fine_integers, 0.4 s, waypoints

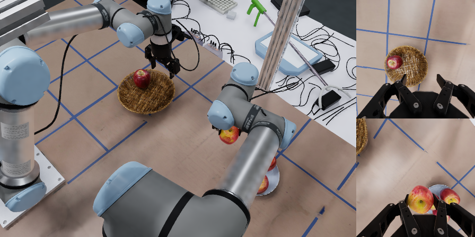R 637 -86 147, 0 0 -100, 66 -75 0, 67. L 647 267 184, 0 0 -100, 15 -99 0, 88. Camera 96 -366 1087, 40 40 -83, 71 -71 0
63706,-8616,14664,-29375,-11053,66,6724,64651,26737,18428,31319,2283,-55,8820

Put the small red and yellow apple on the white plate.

64548,-22466,14403,-29377,-11058,18,2730,64646,26735,18422,31319,2281,-35,8820
